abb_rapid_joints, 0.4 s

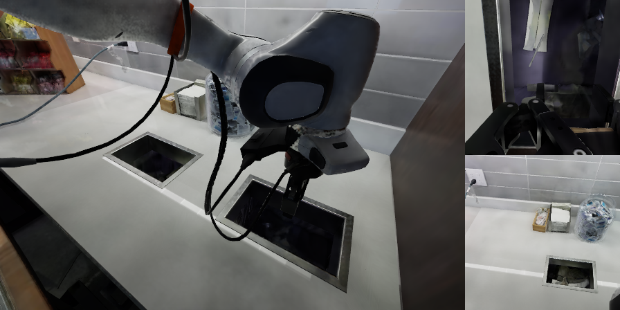R joints -47 48 3 -71 -2 121 41, 530 -543 55, 1 -2 -100, 100 6 1, 55. Camera 227 -578 403, 66 43 -61, 56 -83 2
MoveAbsJ [-47.5,47.5,2.8,-71.3,-2.3,120.8,41.3], vmax, fine, tool0;
g_MoveTo 54.7;

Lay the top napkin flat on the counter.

MoveAbsJ [-44.3,32.8,4.3,-84.2,-1.4,119.0,46.0], vmax, fine, tool0;
g_MoveTo 54.8;
